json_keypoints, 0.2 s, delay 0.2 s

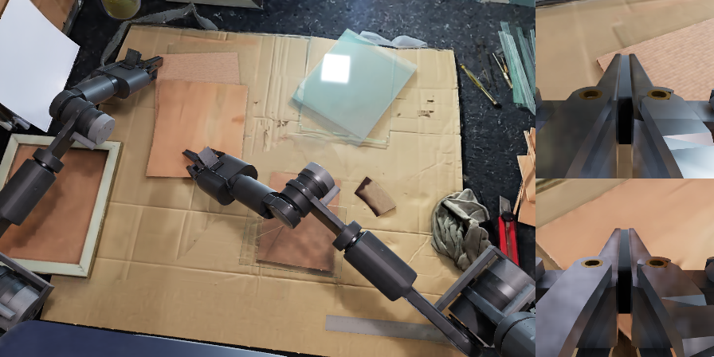R 526 186 44, 52 65 -55, 78 -62 -1, 0. L 771 319 27, 79 -21 -57, -25 -97 0, 0. Camera 49 -49 975, 43 6 -90, 14 -99 0
{"right": {"points": [463.5, 107.8, 110.5, 517.8, 192.4, 44.3, 533.5, 179.9, 44.2]}, "left": {"points": [675.8, 344.2, 95.4, 768.6, 309.6, 26.9, 773.6, 329.0, 26.9]}}

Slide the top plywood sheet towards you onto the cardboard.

{"right": {"points": [485.0, 108.3, 109.3, 541.7, 191.6, 43.4, 557.1, 178.8, 43.4]}, "left": {"points": [675.8, 344.4, 95.6, 768.5, 309.9, 26.9, 773.6, 329.3, 26.9]}}
